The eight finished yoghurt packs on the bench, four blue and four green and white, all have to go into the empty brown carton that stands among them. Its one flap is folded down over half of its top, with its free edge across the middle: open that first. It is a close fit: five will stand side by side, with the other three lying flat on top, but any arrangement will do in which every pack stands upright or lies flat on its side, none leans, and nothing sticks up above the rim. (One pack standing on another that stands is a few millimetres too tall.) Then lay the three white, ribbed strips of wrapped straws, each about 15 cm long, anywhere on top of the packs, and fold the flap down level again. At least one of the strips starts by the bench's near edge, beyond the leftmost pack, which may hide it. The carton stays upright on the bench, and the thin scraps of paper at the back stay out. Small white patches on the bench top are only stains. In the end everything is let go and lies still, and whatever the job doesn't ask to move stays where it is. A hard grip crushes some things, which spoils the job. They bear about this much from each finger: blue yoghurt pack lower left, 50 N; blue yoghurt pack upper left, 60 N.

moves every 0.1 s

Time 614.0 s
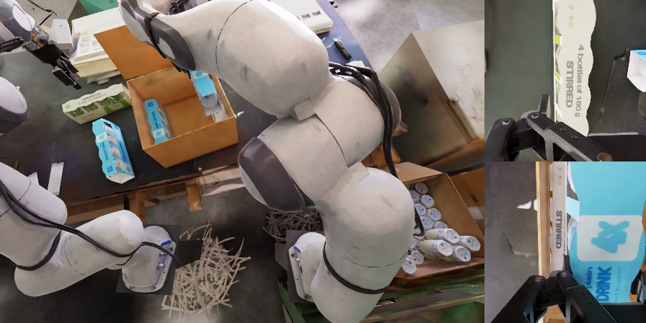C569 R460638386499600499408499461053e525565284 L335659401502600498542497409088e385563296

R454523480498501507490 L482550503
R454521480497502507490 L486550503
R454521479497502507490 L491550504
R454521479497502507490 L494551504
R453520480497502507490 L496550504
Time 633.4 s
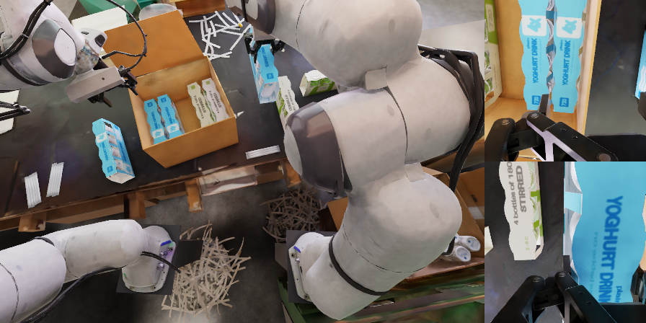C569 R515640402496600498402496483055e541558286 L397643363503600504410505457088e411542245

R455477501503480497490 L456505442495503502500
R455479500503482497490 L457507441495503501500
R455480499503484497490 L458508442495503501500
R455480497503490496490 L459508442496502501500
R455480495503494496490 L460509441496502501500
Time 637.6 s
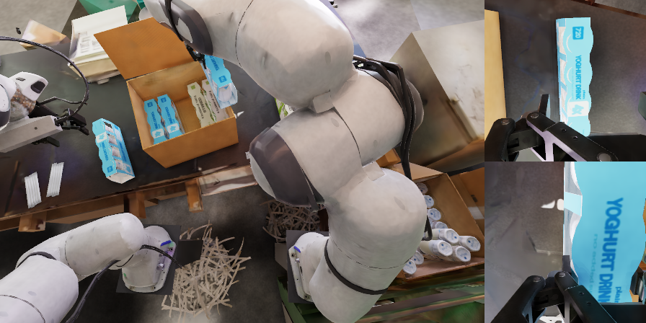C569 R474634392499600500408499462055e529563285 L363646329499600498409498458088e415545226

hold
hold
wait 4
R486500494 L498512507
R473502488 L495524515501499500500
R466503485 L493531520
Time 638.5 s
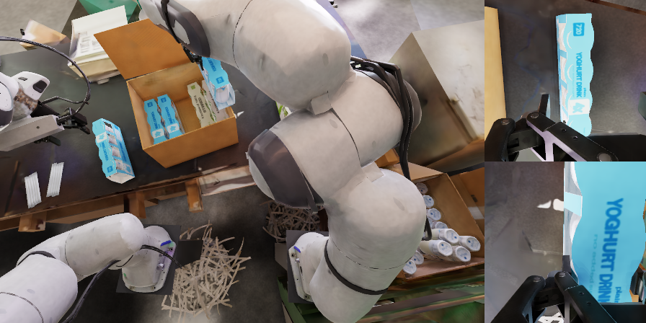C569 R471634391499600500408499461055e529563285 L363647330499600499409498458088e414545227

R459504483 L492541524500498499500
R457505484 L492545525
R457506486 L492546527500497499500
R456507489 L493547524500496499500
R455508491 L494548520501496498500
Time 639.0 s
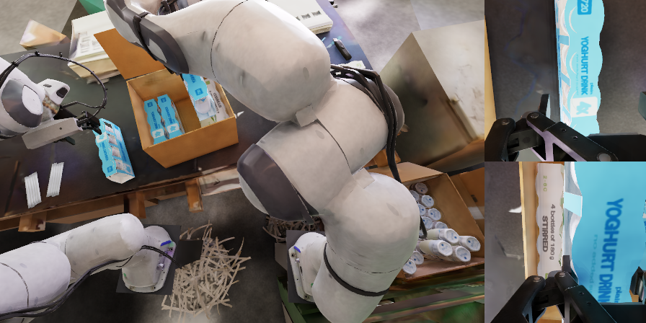C569 R454635380498600499408498460055e524564282 L359663339497600498409497458088e407542244

R455508493 L495548517501496498500
R458517495501503499490 L497549511501497498500
R461525497 L499550507501497498500
R465531498 L500550503502497498500
R475540502 L501547501502497498500
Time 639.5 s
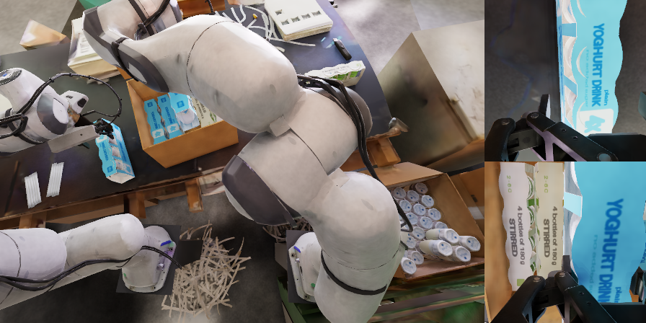C569 R440641374499600499408498461055e518568282 L358681342497600497409497458088e401543260

R484545506 L501544498502497498500
R491549508 L500541497502497498500
R496551507 L500530497502498498500
R499552505 L499521497
R499546503 L499512497
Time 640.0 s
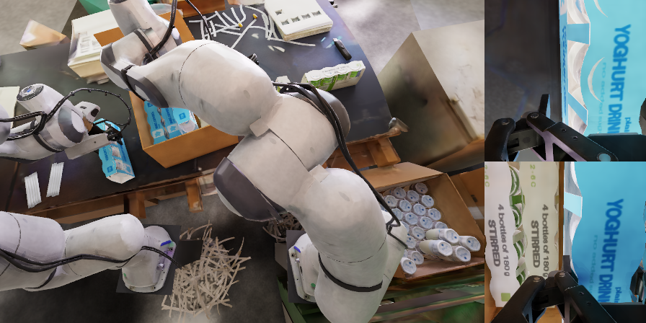C569 R437659375500600501408500462055e514572284 L359694342498600497410497457088e398546270

R499546501 L499506498502498499460
R499546501 L499502498502498499460
R498549501 L498501498502498499460
R498539501 L499501498502498499460
R498541501 L499499498502498499460
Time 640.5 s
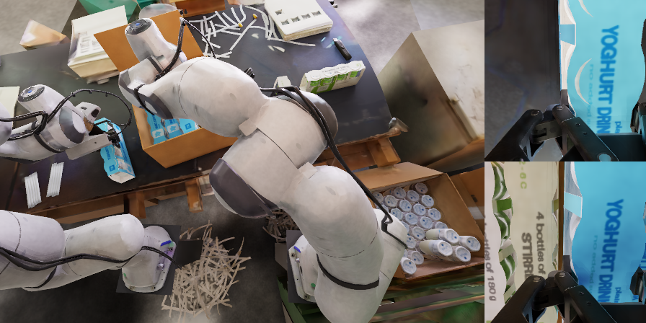C569 R437675375500600501408501462055e512576285 L359694342498600497410497457053e397546271

R498542502 L499497498502498499460
R498547502 L499495498502498499460
R498540501 L499495498502498499460
R498533501498501502490 L499480498
R497525501498501502490 L499465498
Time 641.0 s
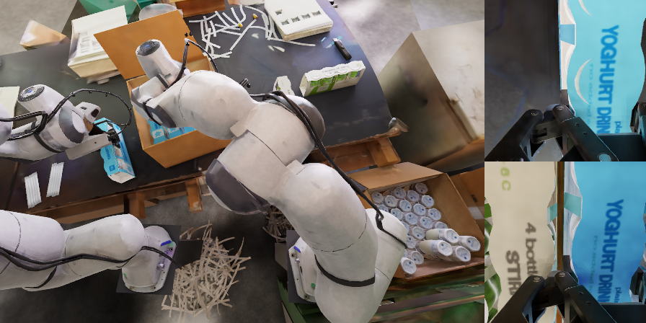C569 R438688375501600502408502461055e509580287 L359694342499600497410497457053e398546270

R497518501497502502490 L499456498
R498512501497502502490 L499442499503498500490
R497509501497502503490 L499433499504499500490
R497508501497502503490 L499428498504499501490
R497508501497502503490 L499438497504498501490
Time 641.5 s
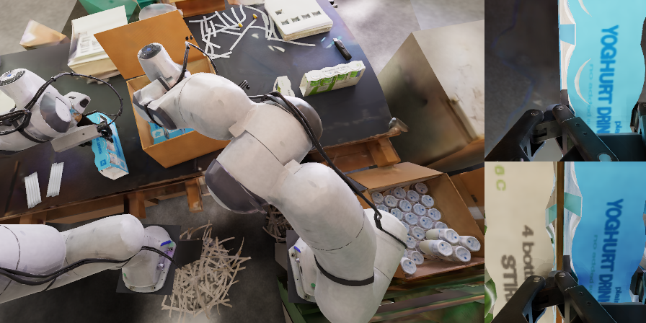C569 R438690375501600502408502461055e509581288 L359680343500600495410498457053e401544261

R498508501497502503514 L500440497504498501490
R498508501497502503508 L502441498504498501490
R498508501498501502508 L503438500503498501490
R498507501 L503445501504498501490
R498507501 L507444504504499501490
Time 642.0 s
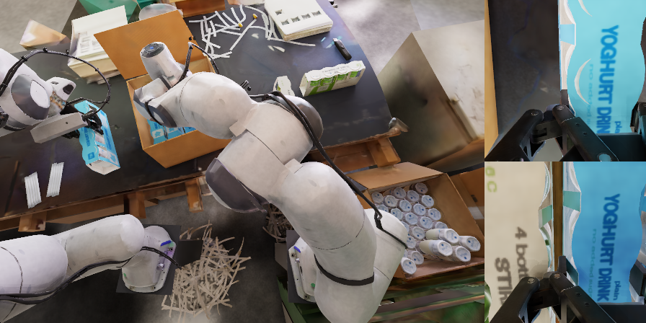C569 R437690375499600500407499463062e509582288 L360665343500600496409498458053e405542250

R498507501 L511443506504500501490
R499507501 L515440508503501501490
R499507501 L513448507503501501490
R499492501 L522441512504502502490
R499477500 L531435517504503501490
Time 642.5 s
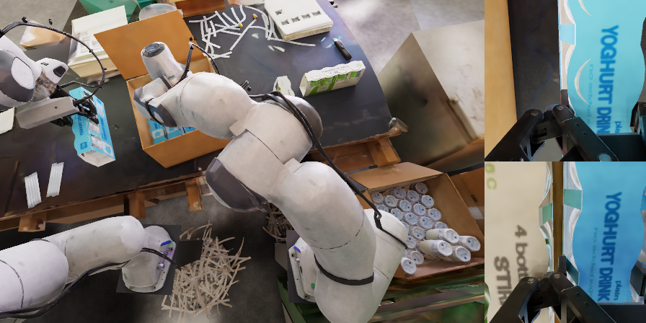C569 R437691376499600500407499463062e509582288 L366650347500600495408498461053e407542245

R501462501 L537440519504502501490
R504449501 L540447519504501501490
R507440499499501499500 L540456517504500500490
R510449496 L529467511504499499490
R521455498499506498500 L528474510504498498490
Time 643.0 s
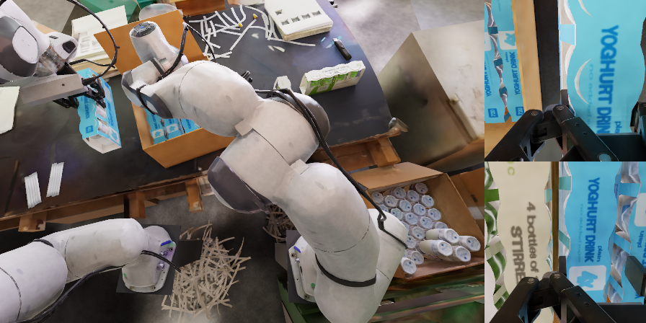C569 R435676378497600501407497462062e511579287 L379639354497600496406496465053e409542243

R533461502499511498500 L529478510504498498490
R538467504499513497500 L529480510504498498490
R543467504498516497500 L533481512503498498490
R545466502497517498500 L535482514503497497490
R543468500497516498500 L533482514503497497490
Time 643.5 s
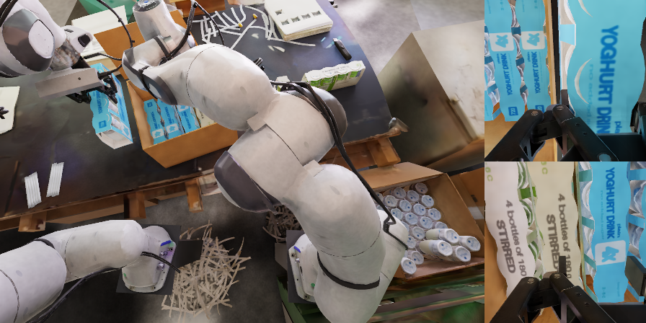C569 R444665384497600502403498475062e515574287 L389637357497600496406496465053e410542243

R545466500497516498500 L532484515503497497490
R546466499498517498500 L531485516503498497490
R543469497498516498500 L527486515503498497490
R546471497498517499500 L519487513502497497490
R549472497497518499500 L511487510502497497490
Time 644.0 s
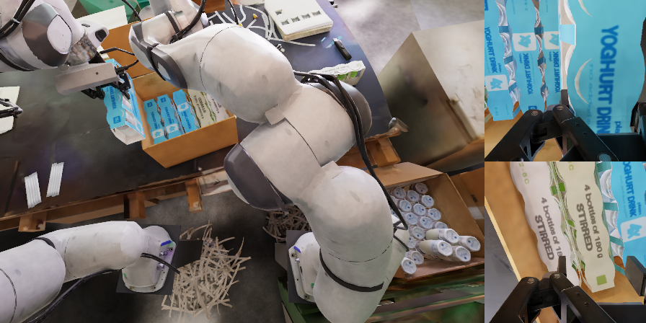C569 R454655389498600503401498489062e519570286 L398637360497600497406496466053e411542245

R553473498497519499500 L506486508502497497490
R545478496497516499500 L504486507503497497490
R546481495497516499525 L504485506503497497490
R548484495497517499525 L504485505503497497490
R553485496497519498525 L503487504502498498490
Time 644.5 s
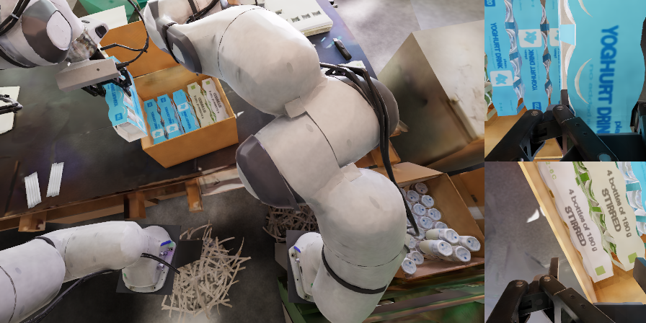C569 R469647394498600503400498508082e525565285 L400635362498600498407498464053e410542246

R557487496497520499512 L501490501
R559489495497520499500 L500495499
R559491494497519500500 L499498498
R559494493497519500500 L499500497
R558496493497519500500 L498500497
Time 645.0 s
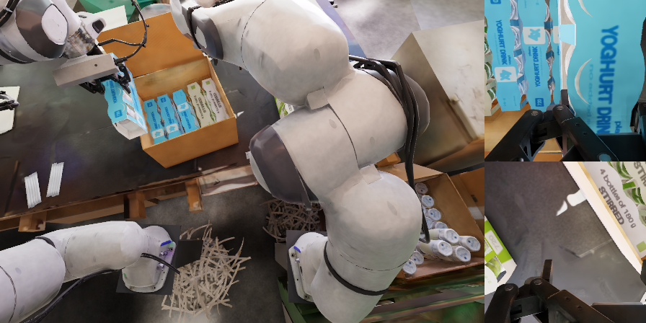C569 R488645399499600503404498527088e530562285 L400633363499600498407499463053e410542246

R557498494497519500500 L499500497
R556499494498519500500 L499500497
R556499495498519500500 L500500498
R555499495498519501500 L500500498
R555499495499519501500 L500500498
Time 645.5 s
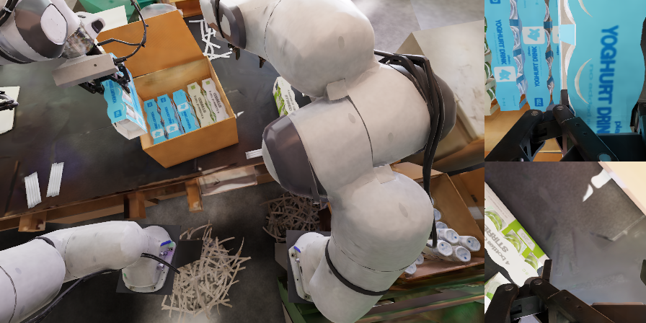C569 R506645403500600502411499545088e534561286 L400633362499600498407499463053e410542245

R555499495499519501500 L500500498
R554499495499519501500
R553498495499519501500
R553498495499519501500
R552499495499518501500
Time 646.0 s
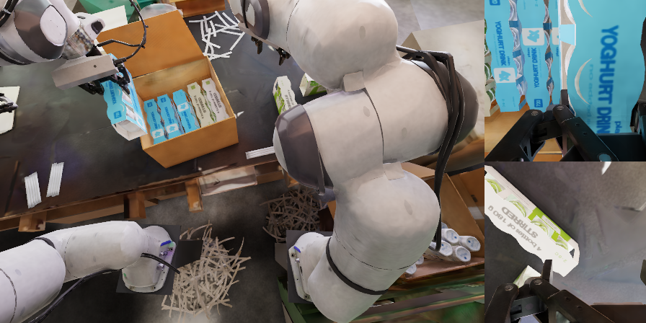C569 R525645407500600502421499561088e538560287 L400633362499600498407499463053e411542245

R552499496499518501500
R552500496498519501500
R552501497498519501500
R553502498498519500500
R553503499498519500500
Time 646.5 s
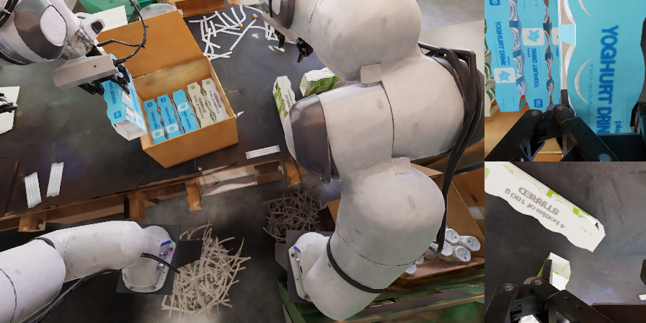C569 R543644410499600503434497575088e543560289 L400633362499600498407499463053e411542245

R552504500498519500500
R552504502498519500500
R553503504498519499500
R552502505498519499500
R552502505497519499500
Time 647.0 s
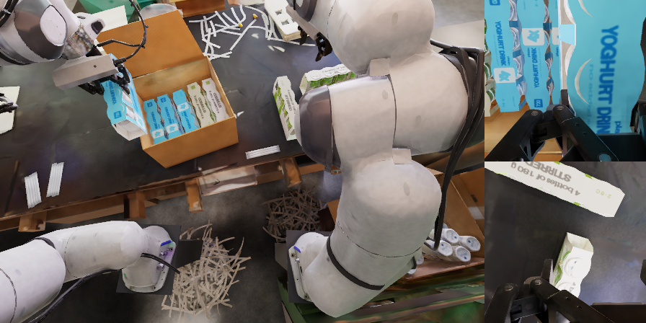C569 R559645413498600503447496585088e546561292 L400633362499600498407499463053e411542245

R551501504497519499500
R549501504497518499500
R539500501497515499500
R533500500496514499500
R528500498496513499500
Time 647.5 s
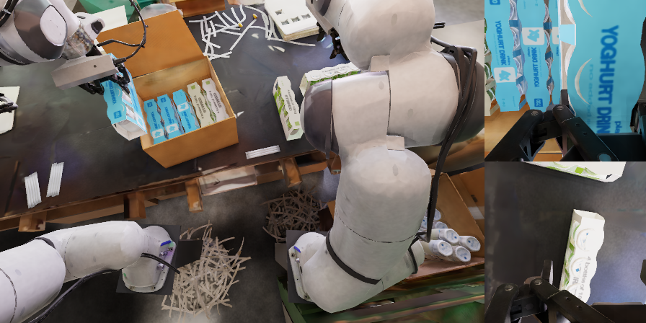C569 R575646417499600504462496593088e550566297 L400633362499600499407499463053e411542245

R526499498497512499500
R524499497497510499500
R522499495497509499500
R520499494497509499500
R519499494497509499500
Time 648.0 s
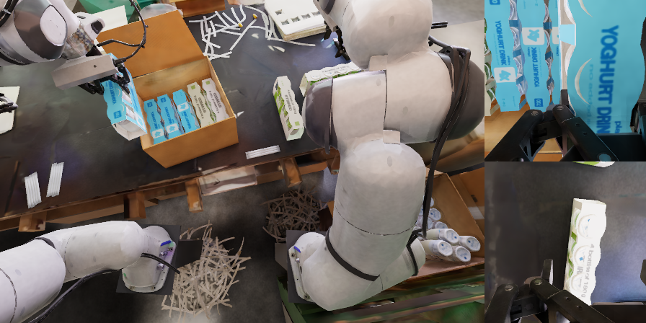C569 R581646418499600504468496595088e552568300 L400633362499600499407499463053e411542245

R518498494497509499500
R517498493497508500500
R516498493497508500500
R515498492497507500500
R513499492496507499500
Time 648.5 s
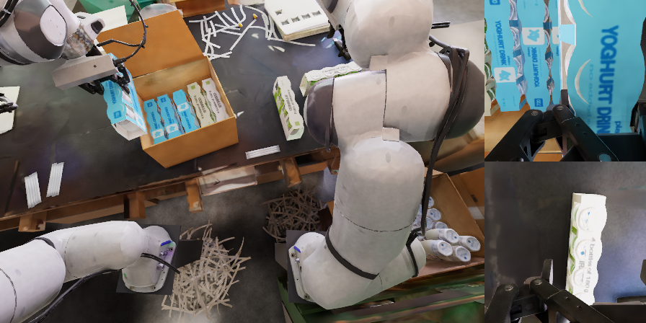C569 R584646419499600504471496596088e553569301 L400633362499600499407499463053e411542245

R510499491496506499500
R509499491497506499500
R509498491497506499500
R509498491497506499500
R508498492497504499500
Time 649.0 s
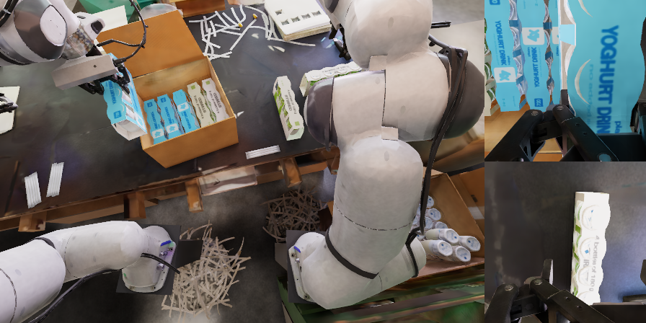C569 R585646418499600502475498597088e553569301 L400633362499600499407499463053e411542245

R506498495498503499500
R504499497
R502500499
hold
hold
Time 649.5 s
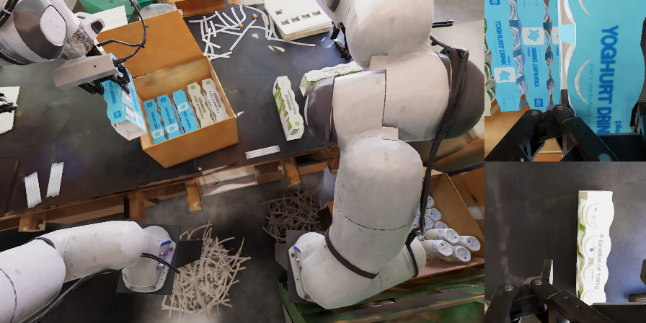C569 R586646417499600501477499597088e553569301 L400633362499600499407499463053e411542245

hold
hold
hold
hold
R502500499
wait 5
R506509505 L512502505502500495490
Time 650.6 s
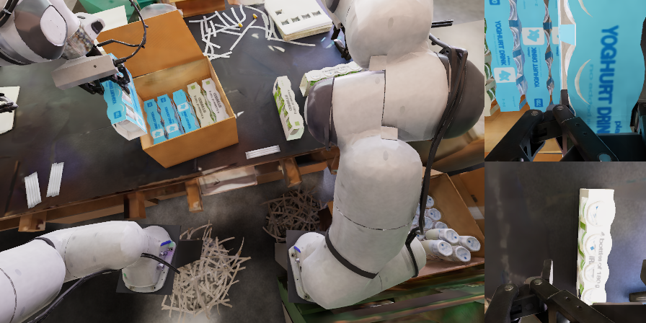C569 R586646417500600500477500597088e553570302 L400633362499600499407499463053e410542245

R512517511 L523504510505500490490
R519527518 L536506515507500484490
R523534524 L543508516508500481490
R523538528 L545509516508500479490
R522538531502498503500 L545509516508499479490
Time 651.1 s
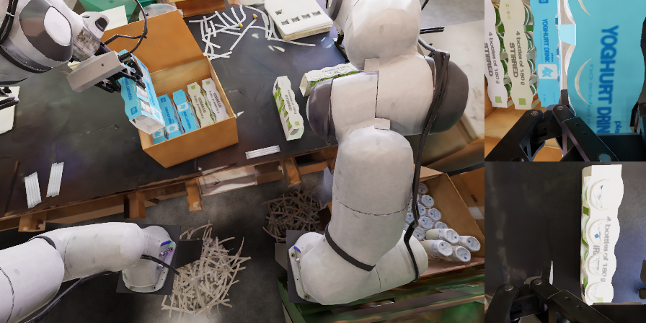C569 R595656421503600498479503598088e556577308 L414635368521598508409522465053e410542246

R518540531503497503500 L545508517508499479490
R515540530504497504500 L545508517508499479490
R509542526504497504500 L546507517508499479490
R504544523504497504500 L546507517508499479490
R499545518504497503500 L546507517508498479490
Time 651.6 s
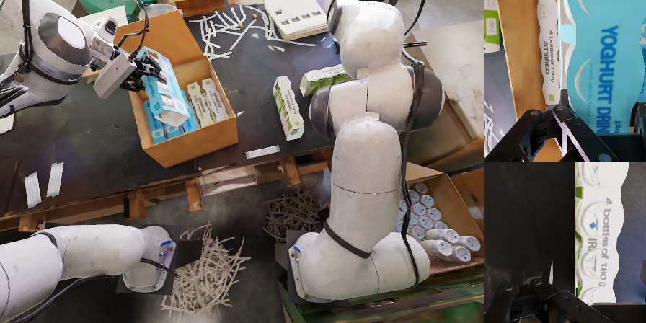C569 R602672426503600497479503598088e562589315 L431638375547587518419550469053e408542250

R496546515504497503500 L545507517508498479490
R494546512504497503500 L544510516508498479490
R493546510504497504500 L543513516508498478490
R494539509504497504500 L538521514506498483490
R495533507504497504500 L534529512503498488490
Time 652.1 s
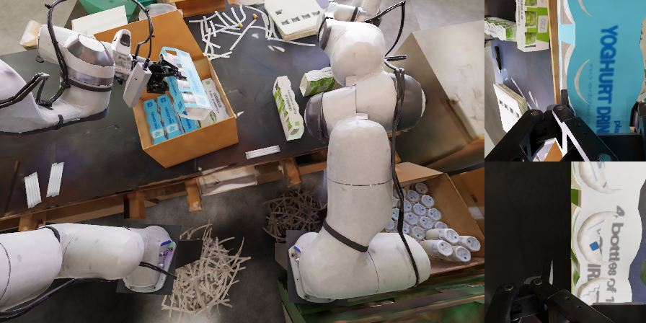C569 R602688428504600497478504598088e561597318 L446642381566571526434571476053e408543258

R496526507504498504500 L531532511502498492490
R496515507505498505500 L527536510501499494490
R496507507505498505500 L523538509500499496490
R495501506504498505500 L521539510499499497490
R495499506504498505460 L518536510
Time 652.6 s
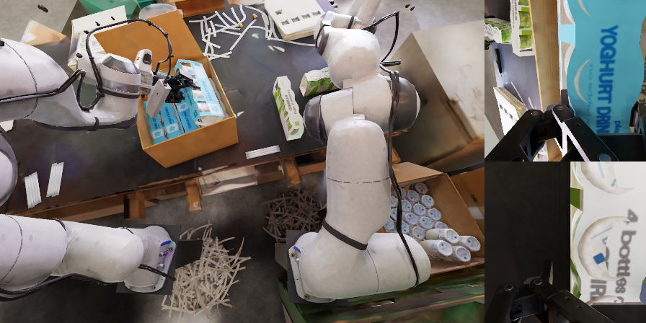C569 R602695428503600498478503597087e562600319 L455659384569567527438575477053e411546271

R494499506504498504460 L517532509
R496499504503499503460 L514524507
R497499502502499502460 L512516505
R497500501502500502460 L509506503
R498501500501500501460 L508500501
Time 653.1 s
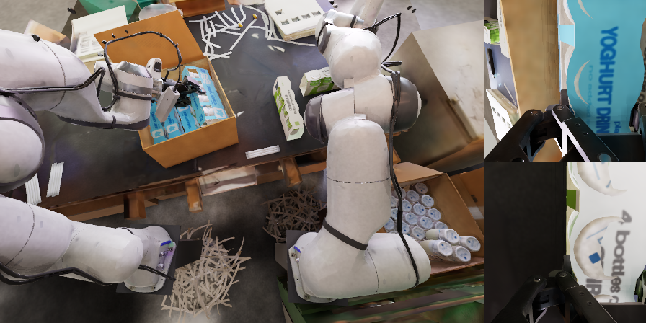C569 R601695430501600500477501597054e562600319 L458668387570567527438575477053e413549279

R497497500501500501460 L507500500500498498535
R497494499501500501460 L507500499500498498535
R497479497 L507500499500499498535
R496464495 L506501498499499499527
R496455493 L503504496499499500516
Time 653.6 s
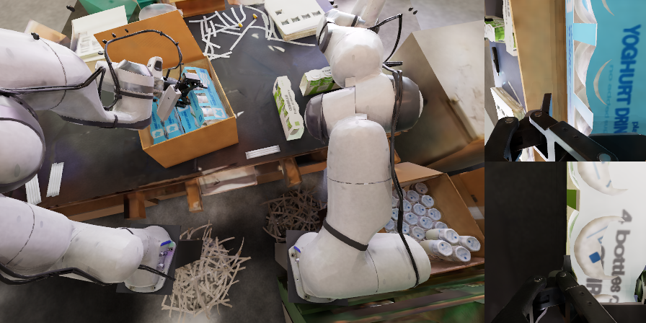C569 R601694429500600501476499597053e562599319 L459666388570565528439576477084e413549279

R496442491 L498505494
R496433487 L493505492
R497428483 L490505490
R499438482497500498490 L490504490
R497440480497500497490 L486503488
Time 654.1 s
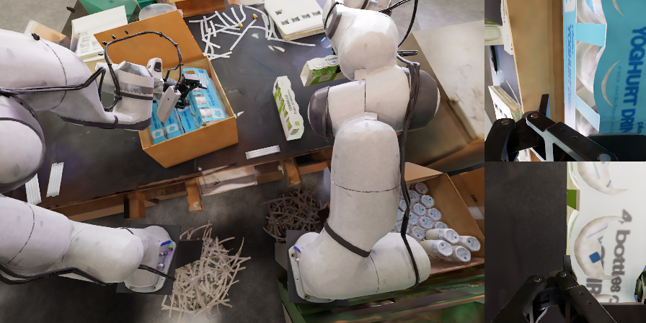C569 R598677430496600504476495597053e561589315 L458667387570565529439576476088e413549279

R495442478496500496490 L482502487
R494441477496500495490 L479501486
R486443476496492495490 L474499483
R479445475497485495490 L471496481
R470452474497480495490 L473494480
